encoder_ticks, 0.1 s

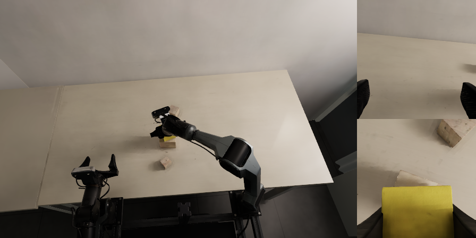R joints 54 112 -86 -15 52 41, 321 23 130, 37 10 -92, 31 -95 2, 57. L joints 2 1 -1 -7 20 2, 178 298 189, 97 -1 -24, 1 -100 8, 100. Camera -127 -7 1015, 49 -3 -87, -7 -100 -1
2661,3317,1071,1872,2634,2514,57,2072,2056,2035,1971,2276,2075,100

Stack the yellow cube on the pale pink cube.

2663,3326,1098,1855,2592,2538,44,2072,2056,2035,1971,2276,2075,100
